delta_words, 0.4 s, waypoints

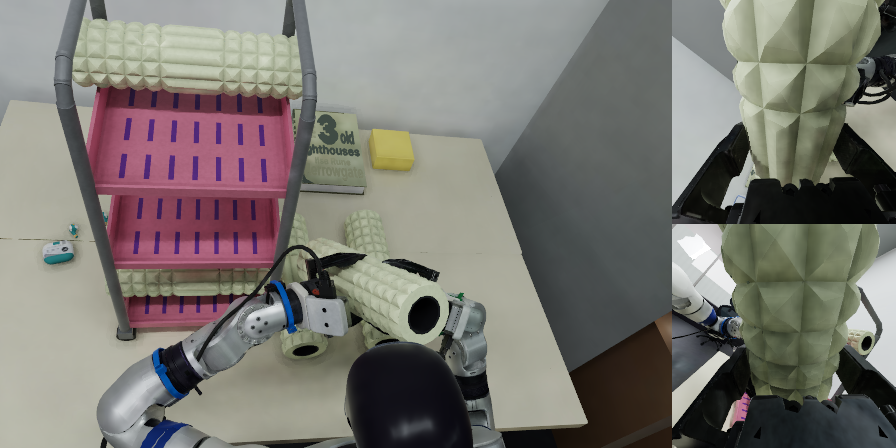R 184 650 378, -90 -42 -8, 22 -61 76, 74. L 170 679 406, 90 5 43, 27 73 -63, 74. Camera 989, 15 79 59, 98 -19 0

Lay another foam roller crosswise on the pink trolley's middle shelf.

R left 1 tipaway 0 open 7 L away 2 tipleft 1 close 40
